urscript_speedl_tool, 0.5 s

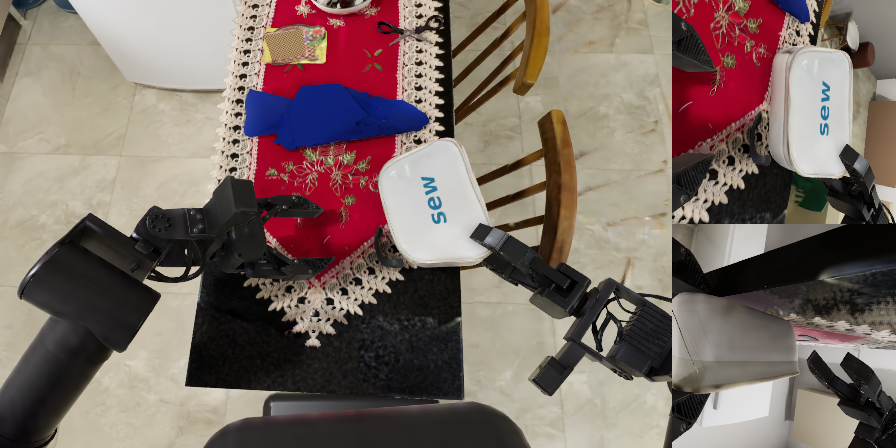R 182 659 208, -77 10 63, -16 -99 -3, 74. L -41 663 214, 80 58 19, 23 0 -97, 74. Camera 700, -3 94 33, 100 3 0

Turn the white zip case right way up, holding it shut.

speedl(in_tool([0.000, -0.016, 0.001, 0.00, 0.00, 0.00]), a=5) # right
rq_move(174) # right
speedl(in_tool([0.000, 0.000, 0.000, 0.00, 0.00, 0.00]), a=5) # left
rq_move(72) # left
